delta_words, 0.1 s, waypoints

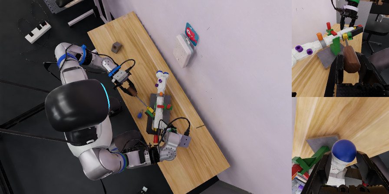R 100 977 115, 0 94 34, -35 32 -88, 45. L -57 914 278, 69 29 -67, -70 2 -72, 22. Camera 1067, 0 96 27, 100 0 0

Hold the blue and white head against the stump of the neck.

R left 2 up 1 away 4 tipaway 1 close 45 L right 10 down 6 near 10 tipleft 1 close 22
